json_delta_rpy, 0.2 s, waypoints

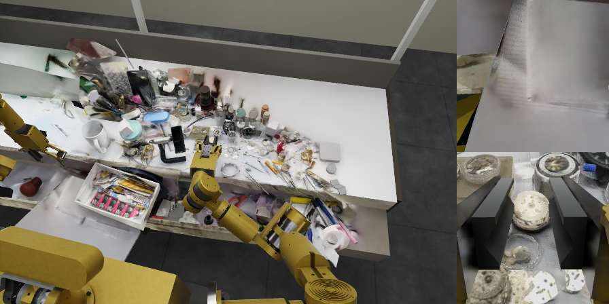R 598 -45 34, 88 11 -46, 12 -99 -1, 22. L 354 480 66, 1 0 -100, 0 -100 0, 91. Camera -43 -263 1099, 49 11 -87, 23 -97 0

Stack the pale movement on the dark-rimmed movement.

{"right": {"position": {"x": 2.3, "y": -0.5, "z": -9.3}, "rotation": {"roll": -0.1, "pitch": -0.1, "yaw": 0.1}, "grip": 0.16}, "left": {"position": {"x": 0.1, "y": 0.0, "z": 0.1}, "rotation": {"roll": 0.1, "pitch": 0.0, "yaw": 0.1}}}
